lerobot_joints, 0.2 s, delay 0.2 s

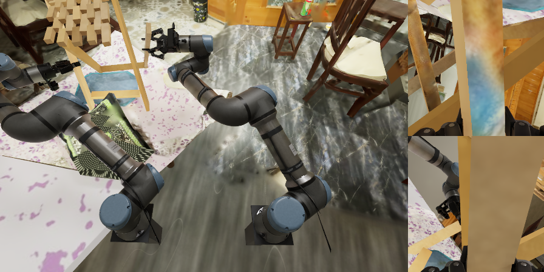R joints -57 -155 -35 7 146 -43, 724 279 385, 1 100 -2, 77 1 64, 43. L joints -36 -150 -28 -160 19 323, 733 664 272, 59 -79 -12, 75 60 -28, 45. Camera -169 -28 1008, 53 2 -85, 2 -100 -1
{"right_j1.pos": -56.8, "right_j2.pos": -154.7, "right_j3.pos": -34.6, "right_j4.pos": 6.7, "right_j5.pos": 146.0, "right_j6.pos": -42.5, "right_grip.pos": 49, "left_j1.pos": -35.8, "left_j2.pos": -150.4, "left_j3.pos": -27.5, "left_j4.pos": -160.2, "left_j5.pos": 18.9, "left_j6.pos": 322.8, "left_grip.pos": 51}

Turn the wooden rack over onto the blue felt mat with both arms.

{"right_j1.pos": -56.8, "right_j2.pos": -155.7, "right_j3.pos": -35.3, "right_j4.pos": 8.0, "right_j5.pos": 146.0, "right_j6.pos": -42.7, "right_grip.pos": 3, "left_j1.pos": -35.6, "left_j2.pos": -150.7, "left_j3.pos": -29.9, "left_j4.pos": -158.7, "left_j5.pos": 18.5, "left_j6.pos": 323.8, "left_grip.pos": 5}
